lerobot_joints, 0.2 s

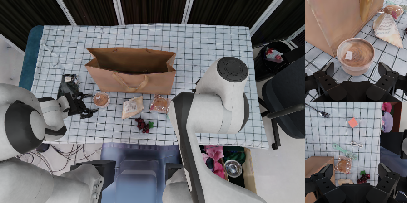R joints 0 -40 1 -152 1 112 44, 336 -247 325, 1 1 -100, -100 -2 -1, 85. L joints -7 16 27 -154 -94 122 120, 390 249 53, 41 -68 -62, -85 -52 1, 85. Camera 153 -82 1026, 26 1 -97, 4 -100 0
{"right_j1.pos": -0.2, "right_j2.pos": -40.1, "right_j3.pos": 0.5, "right_j4.pos": -152.1, "right_j5.pos": 0.7, "right_j6.pos": 112.2, "right_j7.pos": 44.0, "right_grip.pos": 100, "left_j1.pos": -7.0, "left_j2.pos": 16.3, "left_j3.pos": 27.4, "left_j4.pos": -154.2, "left_j5.pos": -93.8, "left_j6.pos": 122.0, "left_j7.pos": 119.5, "left_grip.pos": 100}

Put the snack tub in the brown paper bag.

{"right_j1.pos": -0.2, "right_j2.pos": -40.1, "right_j3.pos": 0.5, "right_j4.pos": -152.1, "right_j5.pos": 0.7, "right_j6.pos": 112.2, "right_j7.pos": 44.0, "right_grip.pos": 100, "left_j1.pos": -7.0, "left_j2.pos": 17.5, "left_j3.pos": 26.9, "left_j4.pos": -153.6, "left_j5.pos": -95.3, "left_j6.pos": 121.6, "left_j7.pos": 120.5, "left_grip.pos": 100}
